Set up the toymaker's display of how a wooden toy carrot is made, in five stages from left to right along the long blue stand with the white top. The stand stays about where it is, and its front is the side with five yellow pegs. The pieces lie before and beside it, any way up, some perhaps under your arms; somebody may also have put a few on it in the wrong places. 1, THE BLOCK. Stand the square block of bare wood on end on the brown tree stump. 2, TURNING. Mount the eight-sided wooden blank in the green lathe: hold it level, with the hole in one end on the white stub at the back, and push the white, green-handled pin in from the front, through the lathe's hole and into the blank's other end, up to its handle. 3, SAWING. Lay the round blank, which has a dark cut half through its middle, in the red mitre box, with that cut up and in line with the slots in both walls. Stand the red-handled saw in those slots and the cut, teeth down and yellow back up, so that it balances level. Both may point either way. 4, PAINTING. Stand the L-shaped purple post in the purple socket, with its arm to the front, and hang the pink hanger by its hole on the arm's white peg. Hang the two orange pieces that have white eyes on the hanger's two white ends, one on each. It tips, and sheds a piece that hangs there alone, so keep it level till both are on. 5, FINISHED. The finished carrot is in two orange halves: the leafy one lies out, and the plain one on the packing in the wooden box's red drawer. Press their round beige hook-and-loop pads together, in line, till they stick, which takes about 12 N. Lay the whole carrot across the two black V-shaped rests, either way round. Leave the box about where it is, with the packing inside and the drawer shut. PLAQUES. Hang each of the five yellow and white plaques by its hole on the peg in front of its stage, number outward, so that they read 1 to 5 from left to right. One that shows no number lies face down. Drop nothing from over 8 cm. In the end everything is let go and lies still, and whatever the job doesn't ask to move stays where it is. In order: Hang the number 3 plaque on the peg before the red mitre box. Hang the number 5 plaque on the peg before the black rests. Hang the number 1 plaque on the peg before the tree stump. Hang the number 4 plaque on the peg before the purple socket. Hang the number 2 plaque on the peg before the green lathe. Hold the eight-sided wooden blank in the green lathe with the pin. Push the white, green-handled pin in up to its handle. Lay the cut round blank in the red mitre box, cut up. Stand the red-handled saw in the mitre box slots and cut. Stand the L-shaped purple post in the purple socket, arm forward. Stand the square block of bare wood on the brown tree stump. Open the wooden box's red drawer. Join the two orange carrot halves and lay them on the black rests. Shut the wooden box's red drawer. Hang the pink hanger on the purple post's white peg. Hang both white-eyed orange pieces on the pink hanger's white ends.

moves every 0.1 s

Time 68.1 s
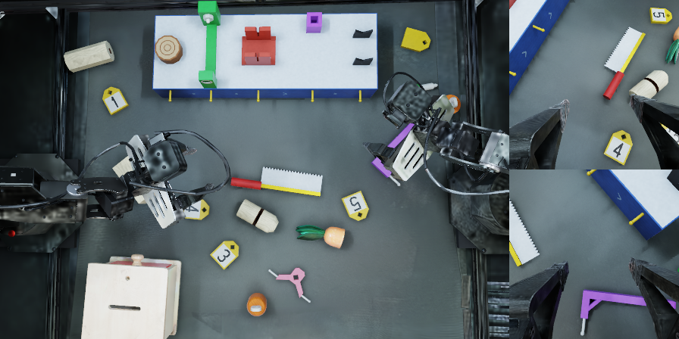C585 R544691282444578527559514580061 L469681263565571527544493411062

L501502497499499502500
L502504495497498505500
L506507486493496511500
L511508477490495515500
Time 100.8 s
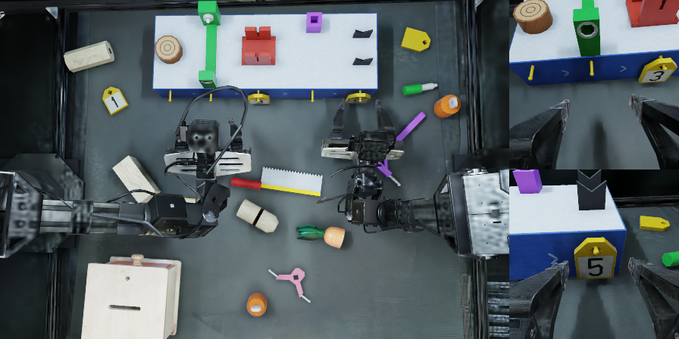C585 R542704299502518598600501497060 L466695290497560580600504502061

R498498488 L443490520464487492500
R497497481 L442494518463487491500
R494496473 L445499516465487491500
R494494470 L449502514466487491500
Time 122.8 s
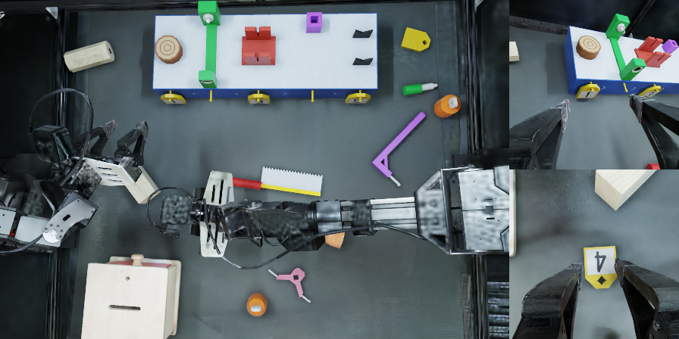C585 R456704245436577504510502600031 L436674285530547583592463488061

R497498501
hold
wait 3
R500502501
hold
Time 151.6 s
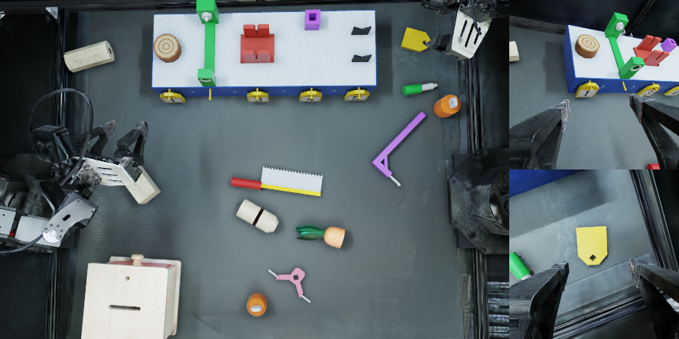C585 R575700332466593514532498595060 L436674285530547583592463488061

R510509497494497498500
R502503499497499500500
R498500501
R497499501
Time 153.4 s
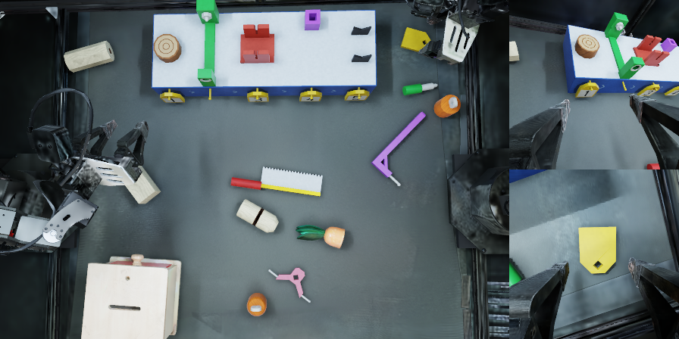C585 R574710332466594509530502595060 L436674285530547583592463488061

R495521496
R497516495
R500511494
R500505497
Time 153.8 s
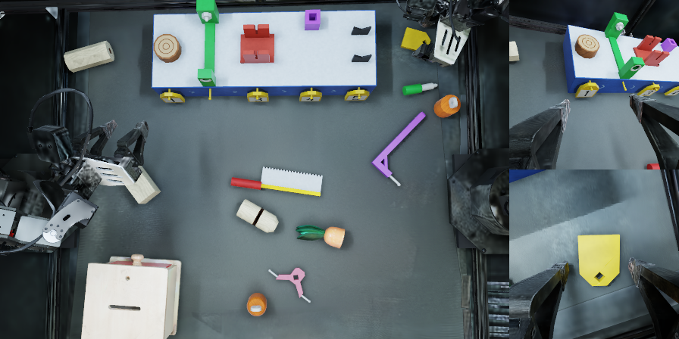C585 R572714332466594509530502595060 L436674285530547583592463488061

R500501500500500499500
hold
hold
hold
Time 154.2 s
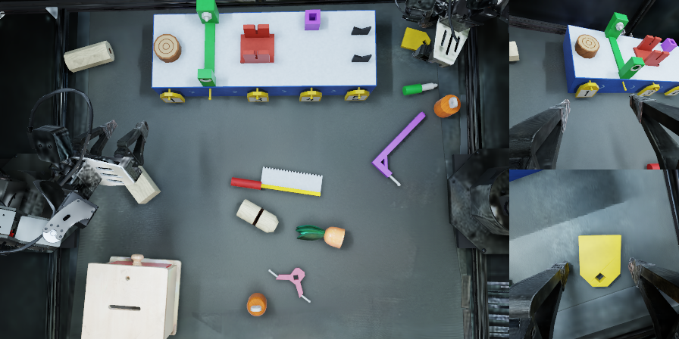C585 R572714332467594509530502595060 L436674285530547583592463488061

hold
R500500500500501500470
R500500500500501500470
R500500499500500500482
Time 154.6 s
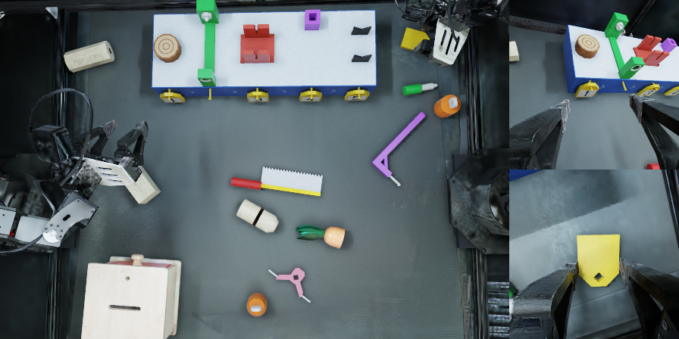C585 R572714333467594509531502595040 L436674285530547583592463488061

R500500499500500500491
R500500500500500500491
R500500500500500500491
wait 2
R500493501
R500485502502500501490
R500475503
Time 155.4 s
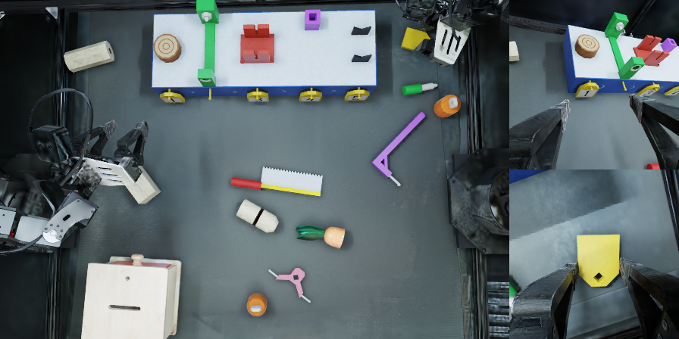C585 R572712332467594509530501595040 L436674285530547583592463488061

R500469503
R501473503
R502479503
R502490502500500500490
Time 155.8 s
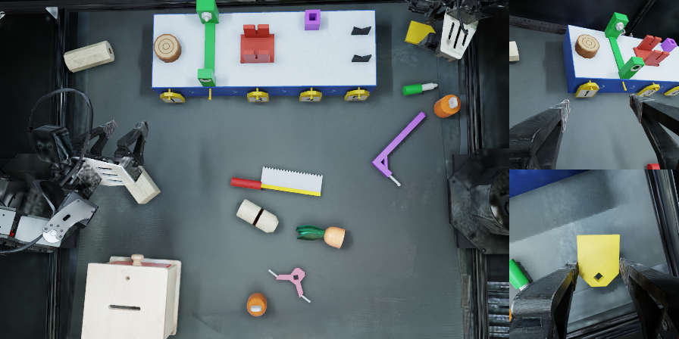C585 R572705332467594509530501595040 L436674285530547583592463488061

R502497502499500500490
R502500502
R502500502
R503500503
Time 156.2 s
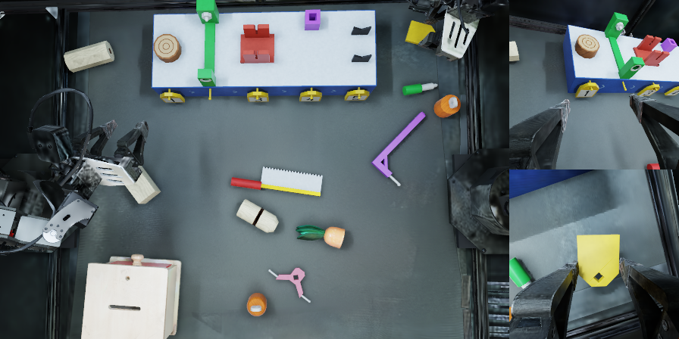C585 R572704332467594508529502596040 L436674285530547583592463488061

R502501502
R502500502
R502501502
R502500501
hold
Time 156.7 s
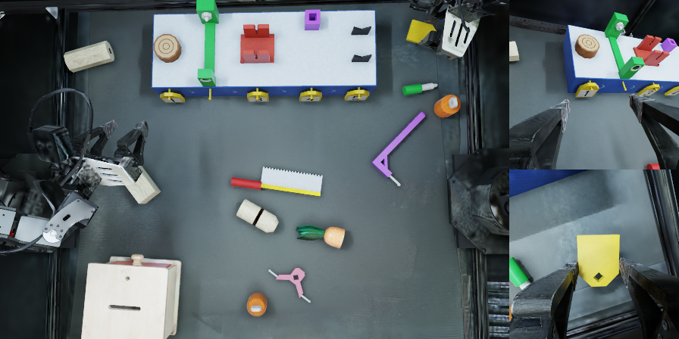C585 R572705333467594508530502595040 L436674285530547583592463488061

hold
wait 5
R496493497498503501490 L506502498502502502500
R492487492496505502490 L512504496505505505500
R482479481488510505490 L529504490511511509500
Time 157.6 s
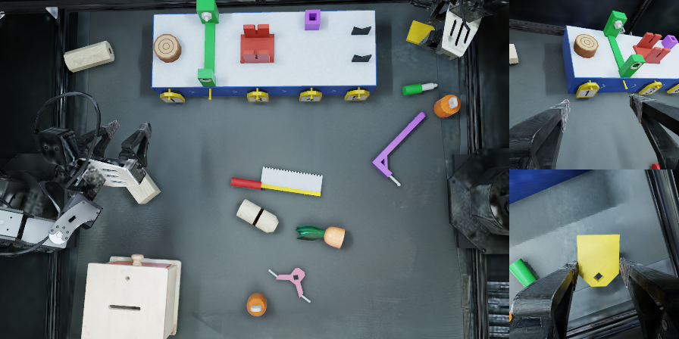C585 R571703331466594506536508593040 L438675284531545584593468484061

R473475470481513507490 L543501484515516511500
R464471460474516508490 L556501479519522515500
R460469455471518509490 L564502475522525517500
R458468452469519510490 L567504473523526518500
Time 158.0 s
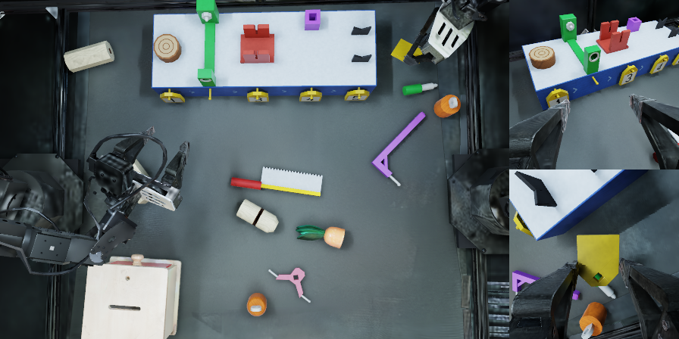C585 R561695317456589484553539575040 L457677278544533584589494456061

R458470451469520510490 L568504472523526517500
R457473452469520510490 L569504472523526517500
R457476450469520511490 L568503473523526517500
R459481448468520511490 L567503473523525517500
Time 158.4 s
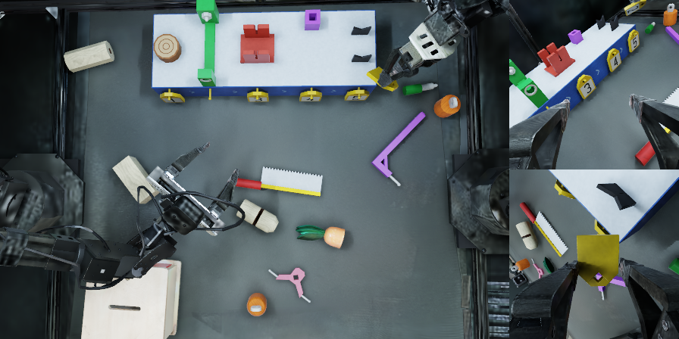C585 R547686301440573468563568537040 L481680267563523574568531433061

R460483447467521511490 L567502474523525517500
R459486447467521511490 L561502478520522515500
R459489447467521511490 L556501480518520513500
R459492449467521510490 L541498486513515508500
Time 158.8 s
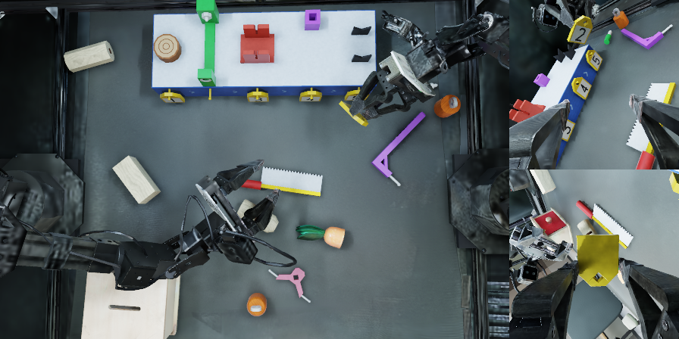C585 R532681284423550461557581490040 L501683259577520561539561430061

R461494450467521510490 L529495491509510504500
R464498452469520509490 L516494496504505501500
R467501455470519509490 L509491499
R474505462474517507490 L504490502
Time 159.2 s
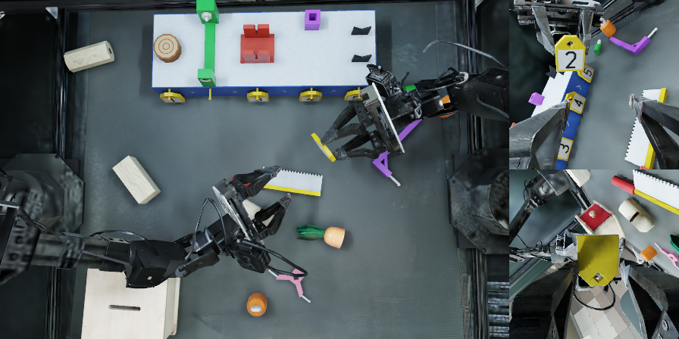C585 R519679268409527467540576449040 L506684257580520556531567432061

R480510468478514504490 L503491502
R488511478484511501490 L503491502
R493511484489507500490 L503491502
R499509491494503500490 L502492502
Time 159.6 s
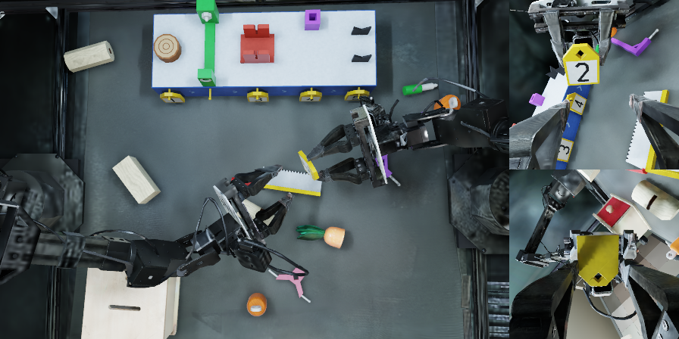C585 R514680262405518475530567432040 L506683257580520556531566432061

R502508493497501499490 L501492501
R504507495 L501494500
R504507493 L500495500
R504507492 L500497500
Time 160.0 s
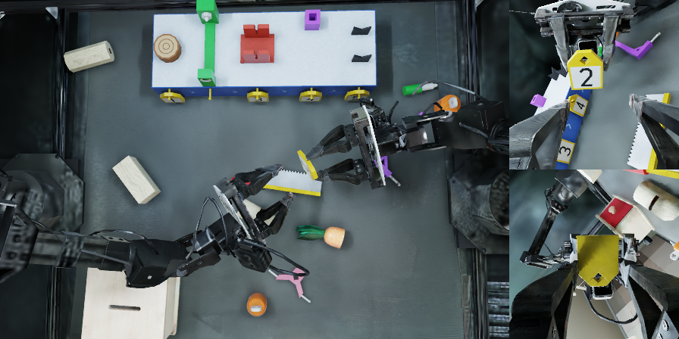C585 R513680262404517477529566431040 L507682257580519556532566432061

R504506493
R503504495
R502504496
R501502497
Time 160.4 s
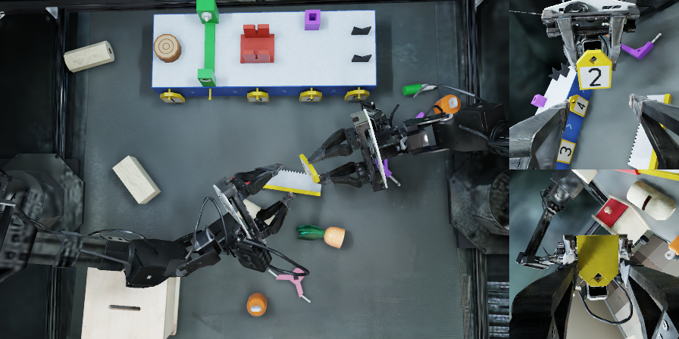C585 R514682260405519476530566431040 L507682257580519556532565432061

hold
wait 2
L503501503
L506502505
L514503510
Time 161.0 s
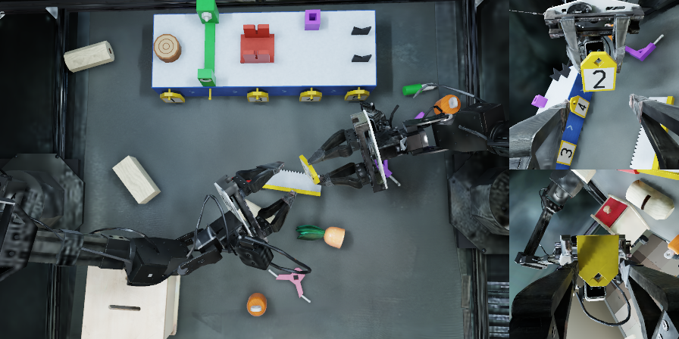C585 R514682260405519475531566431040 L508681259580519557533565432061

L520507512
L522510514500500502500
L520511512
L515510508
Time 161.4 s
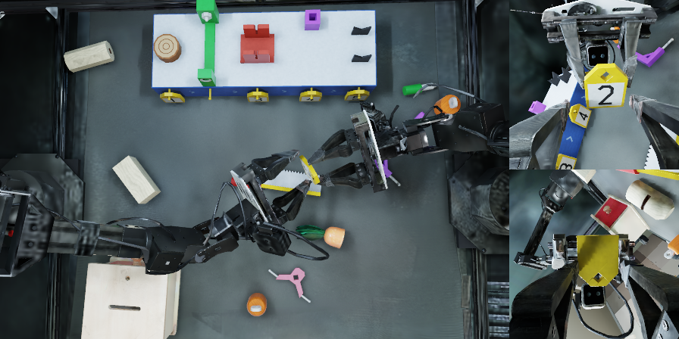C585 R514682260405519475531565431040 L514682264580519557534564431061

L510507504
L506507501
L503505499
L501507498
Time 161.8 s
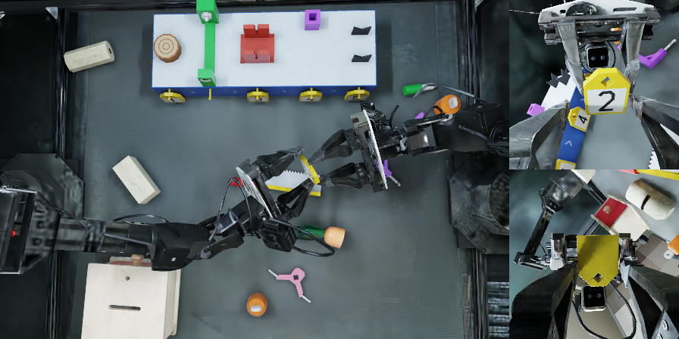C585 R514682260405519475531565431040 L516682265580519557533564431061

L501506498
L501506498
L501506498
L501504498
L501501498
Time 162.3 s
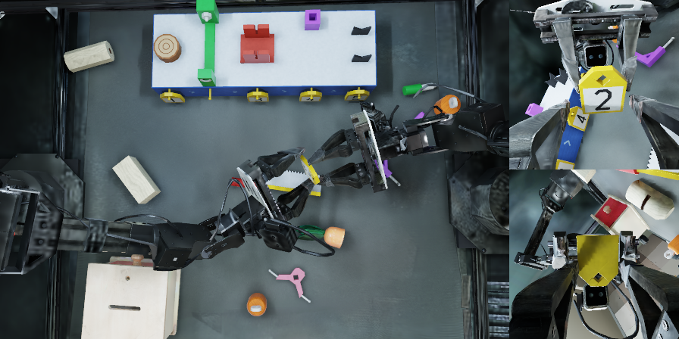C585 R514682260405519475531565431040 L516683265580520557533565431061

hold
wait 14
L500501499
L500501499500500500470
L499502500500500500470
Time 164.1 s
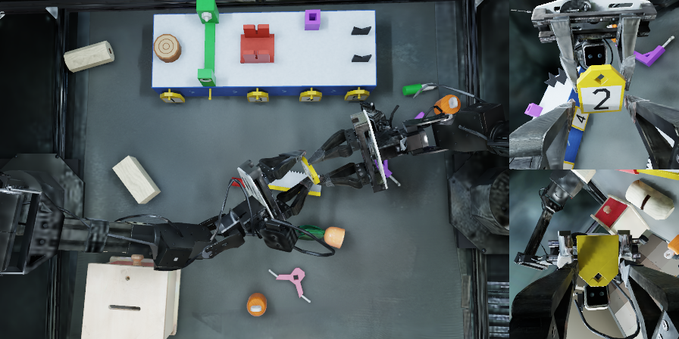C585 R514682260405518475531565431040 L516684265580520557532565432046

L500500500500500500482
L500500500500500500490
L500499500500500500490
L500500499500500500490
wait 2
R500500500500500500521
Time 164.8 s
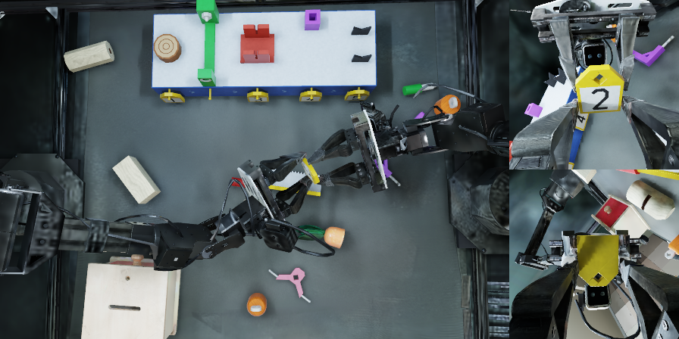C585 R514682260405518475531565431043 L516684265580520557532565432042

R500500500500500500521
R500499500500500500515
hold
hold
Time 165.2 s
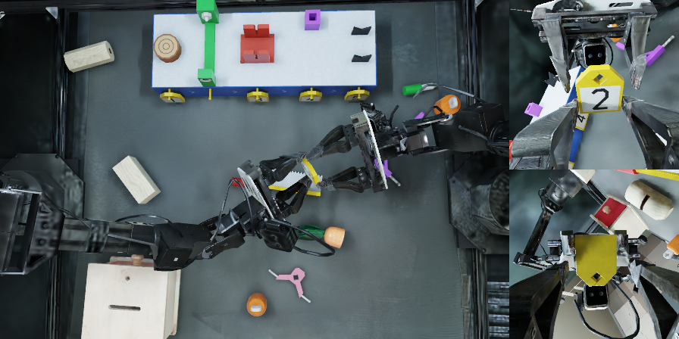C585 R514682260405519475531565431060 L516684265580520557533565432042

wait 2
R502495501500500501500
R503491501501500502500
R509487504
R515486506
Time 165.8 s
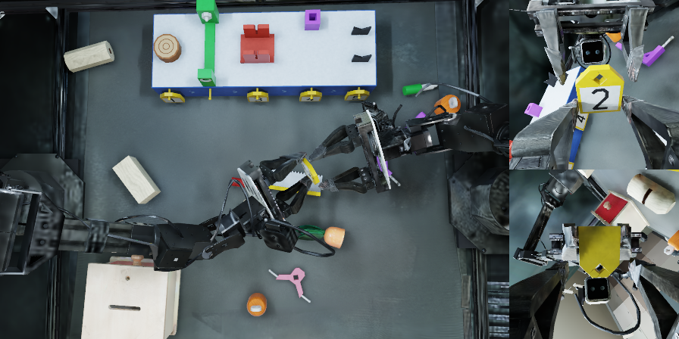C585 R516679260405518474531566432060 L516684264580520557533565432042

R520485508 L493502503499497500490
R523484508 L487504506498494499490
R520488506 L476501515495487494490
R516492505 L467500521492481491490
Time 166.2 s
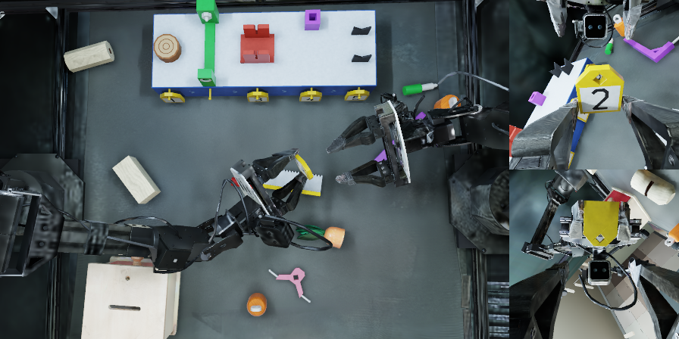C585 R523674262405517475530567432060 L512684267575519564542561433042

R508499503500500499500 L459499527490474486490
R503503502499500498500 L453500530488470483490
R501504501 L450507531488468482490
R501503502 L448514532488468483490
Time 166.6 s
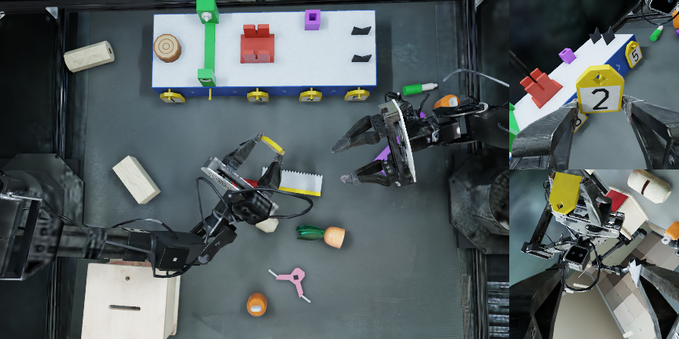C585 R524674262405518474531566432060 L497684277552516584575538446042

R500502502 L447526532488468485490
R500502502 L446534532488468486490
R500501503 L446541533488468486490
R500502502 L448544534488468486490
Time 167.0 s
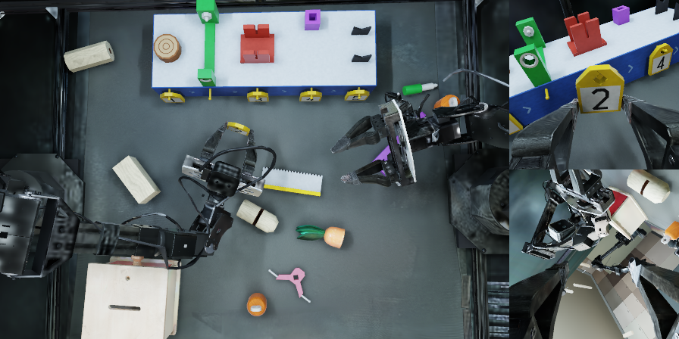C585 R524674262405519474532566432060 L480695287523523595596512474042

R500502503 L454541532491473489490
R500501502 L461537529493478492490
L473526523496485495490
L482518519497491498490
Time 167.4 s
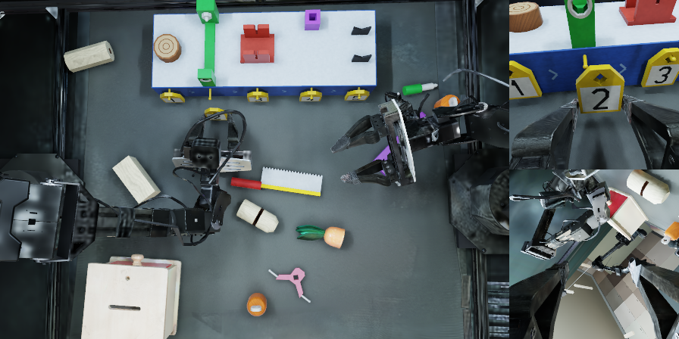C585 R524675262405519474531566431060 L469706295503530595600500497042

L489510514499496500490
L492505510
L494503506
L494502504
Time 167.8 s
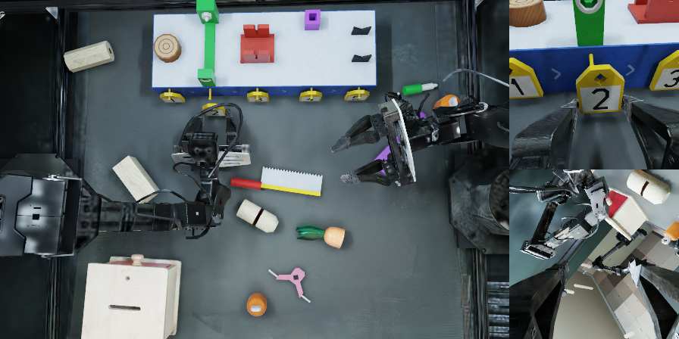C585 R524675262405519475531566431060 L468707297501531595600498499042

L494503504
L494503504
L494503504
L494502504
L496502502
L498501501
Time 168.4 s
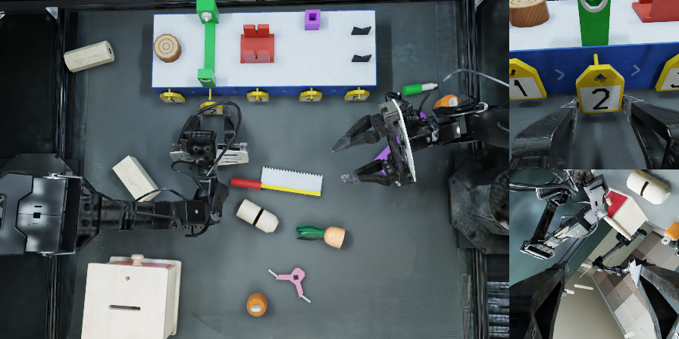C585 R524675262405519475531565431060 L467708298501531595600499499042

L498500501
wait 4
L500500501
hold
L500500502
L500500503
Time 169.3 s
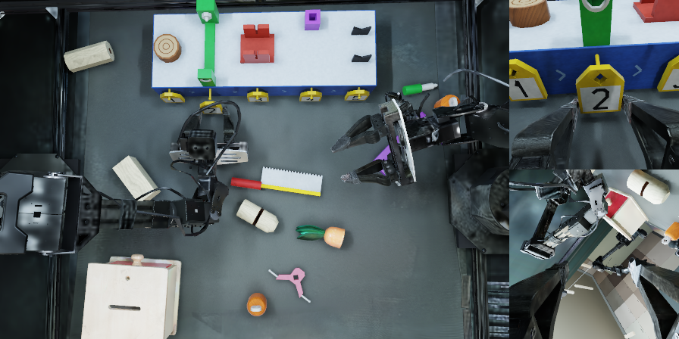C585 R524675262405519475531565431060 L467708299501531595600500499042

L500500504
L501500503
L500501504
L501500503
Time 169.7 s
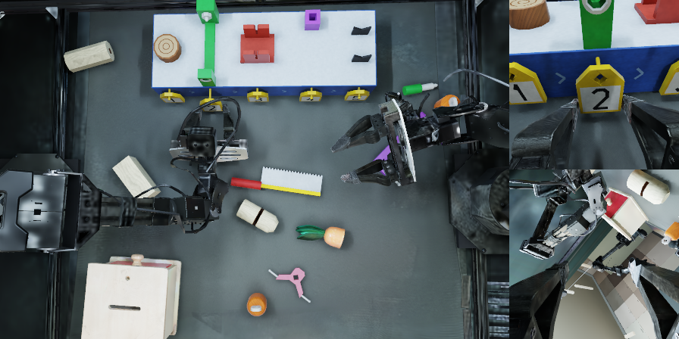C585 R524675262405519475531565431060 L467708300501530595600500500042

L501500503
L500500503
L501500503
L500500504
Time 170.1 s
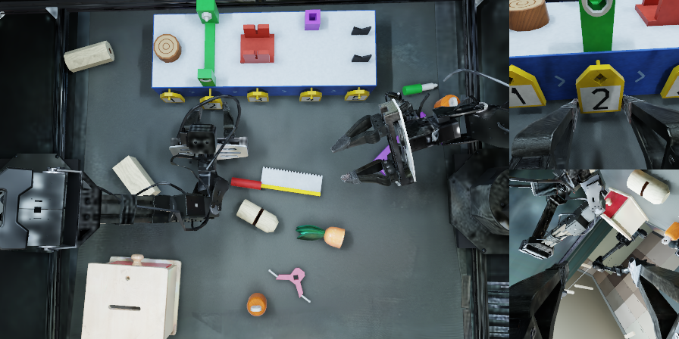C585 R524675262405519475531565431060 L467708301501530595600500500042

L500500504
L500500505
L500500505499499501490
L501500504
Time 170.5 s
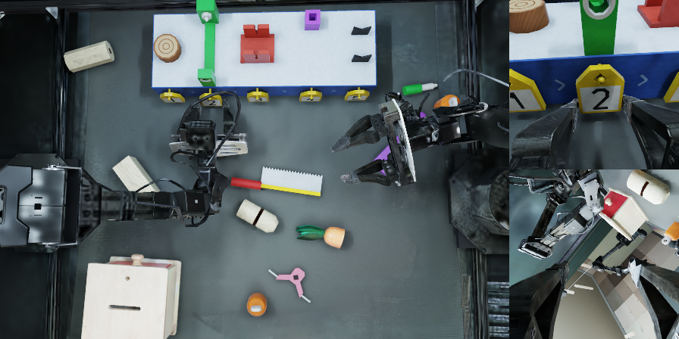C585 R524675262405519475531565431060 L466708303500531595600500500042

L502500503
L502500502
L502500501
L502500501
L502500501
L502500501
hold
L502500500
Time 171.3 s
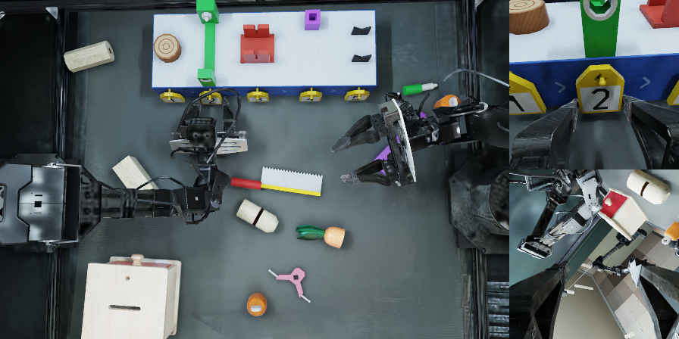C585 R524675262405519475531565431060 L466709304499531595600500500042

L502500499
L502500499
hold
hold
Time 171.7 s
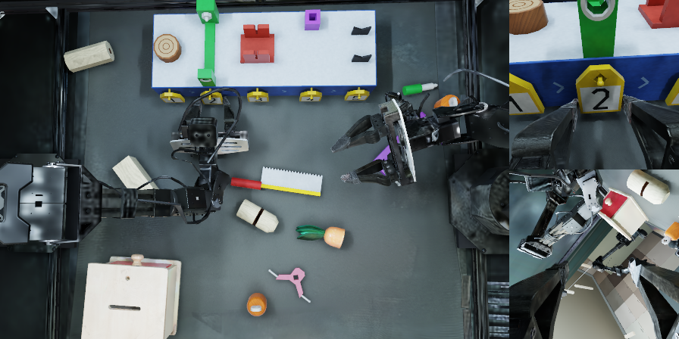C585 R524675262405519475531565431060 L467709304499531595600500500042

hold
hold
R499493503503498501482 L500500499500500500521
R499487507505496502482 L500500499500500499521
R503476511511488501489 L500499499500500499515
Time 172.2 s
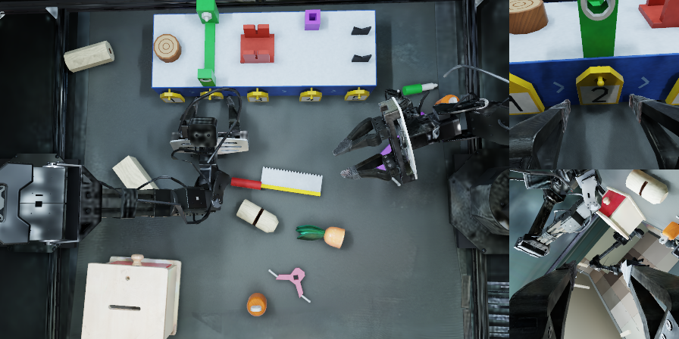C585 R525673263406520471534567434043 L467709304499532595600500501061

R507470514515482500500
R515470518521475497500 L501495497
R520473520525471495500 L502492496500500498500
R525479522527469494500 L502490489
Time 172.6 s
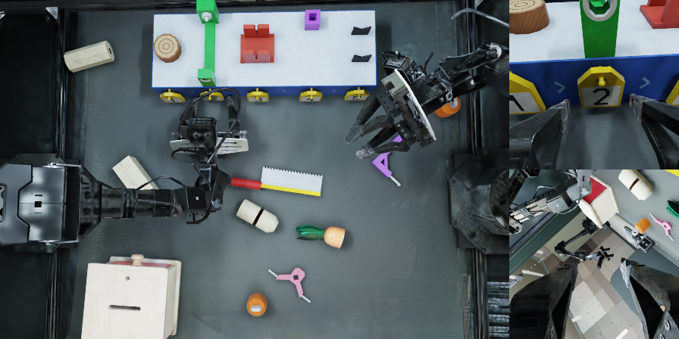C585 R530665269419532451552578464043 L467708303499532595600500501061

R526485523527468493500 L502488482
R526491524527467493500 L499484477499499497500
R525493525527466493500 L496480475498497496500
R525499525527467493500 L485473485494490492500
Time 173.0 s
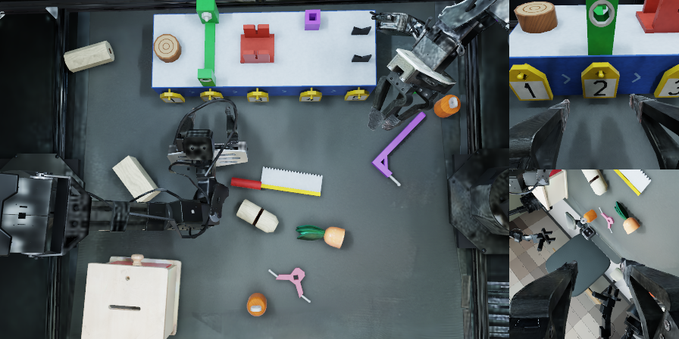C585 R540663278446556437564576513043 L466703296497533594600496504061

R524503526526467494500 L477468495491485489500
R523509526526467494500 L465466510487478485500
R522513526527467494500 L456468520485473483500
R521520526527467494500 L452473526484470481500
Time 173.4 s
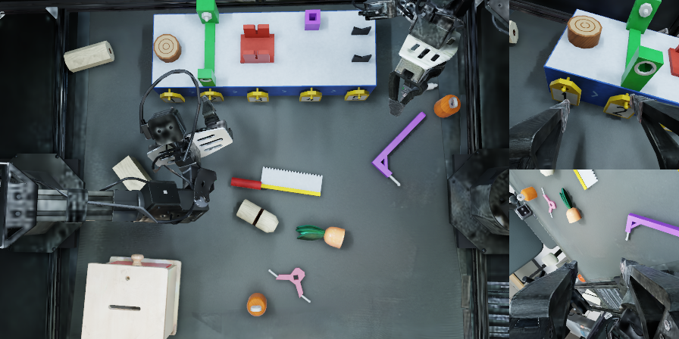C585 R549667287476577441554561558043 L455692299482549585593480531061

R520524526527467494500 L452477526483470480500
R521531527527467494500 L453483524483471480500
R521536528527467494500 L454487524483471480500
R523544527526467493500 L454494523482471481500
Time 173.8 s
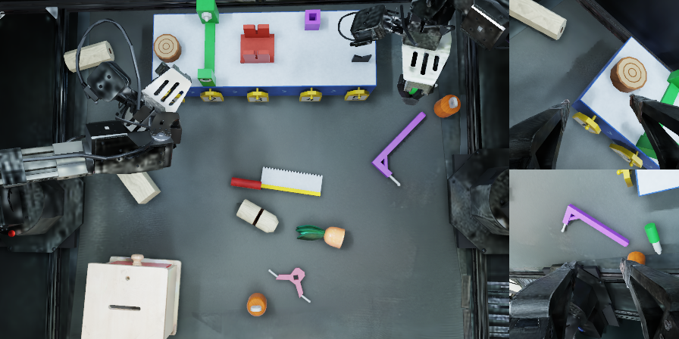C585 R557679296502593463526535590043 L438686308470571564568469566061

R523549526526467493500 L456497523482471480500
R520550524524469494500 L457503521483471480500
R518548521522471495500 L458507521483471480500
R512536516517479497500 L459512521483472480500
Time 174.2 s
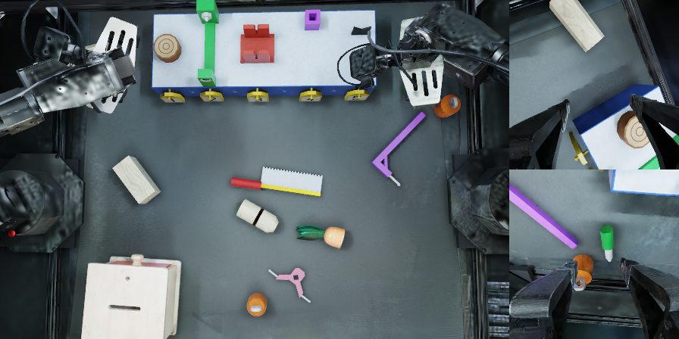C585 R564696304518598492493509599043 L423687315472589537533473591061

R508525511512485498500 L461515520484472480500
R502513506507492500500 L462520520485472480500
R499505502503496500500 L464523519484473480500
R498500501 L467526518486475482500
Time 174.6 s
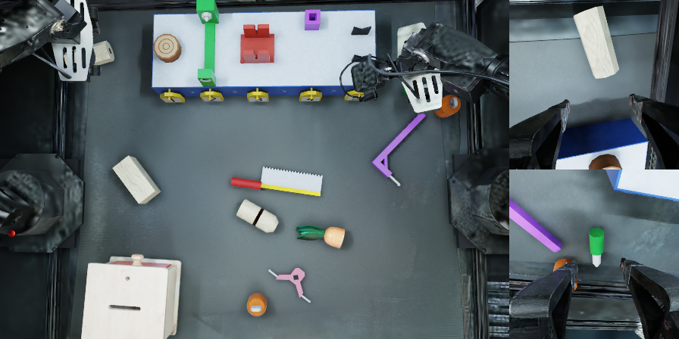C585 R566701306519598501484502599043 L409693322487598512496487599061

R498500501 L470528517487477483500
R497499501 L479524512491483488500
R497499500 L485519508493487491500
R498499500 L493512503496493495500
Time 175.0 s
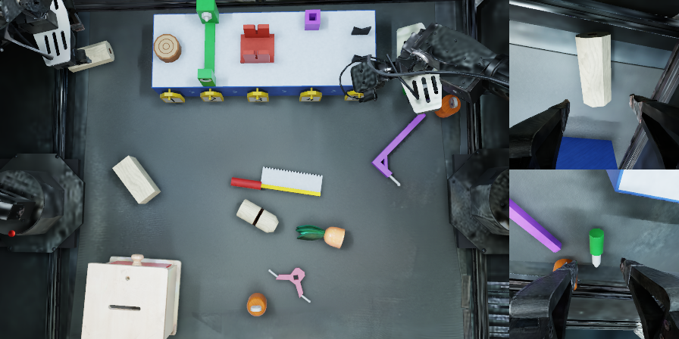C585 R565701306519598501484502599043 L402699326499600501476499597061

R498499501 L498507501498497498500
L500505499
L500504499
L500504500
L500504500
